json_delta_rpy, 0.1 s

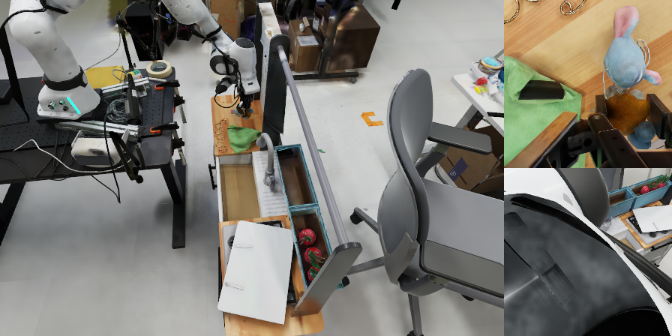R 647 74 216, 0 0 -100, 48 88 0, 41. Camera 585 -971 1160, 5 61 -79, 100 -8 0

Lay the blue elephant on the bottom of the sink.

{"arm": {"position": {"x": -5.0, "y": -5.4, "z": 9.3}, "grip": 0.00}}
